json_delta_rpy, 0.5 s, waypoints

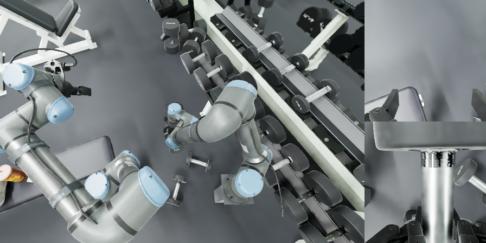R 340 14 427, -23 6 -97, 29 -95 -13, 33. L 372 418 921, 46 -1 -89, 3 -100 2, 87. Camera -123 -35 1574, 47 -1 -88, -2 -100 0

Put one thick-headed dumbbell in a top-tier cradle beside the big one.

{"right": {"position": {"x": 0.1, "y": -5.0, "z": 12.0}, "rotation": {"roll": 0.4, "pitch": 0.1, "yaw": -0.7}, "grip": 0.00}}
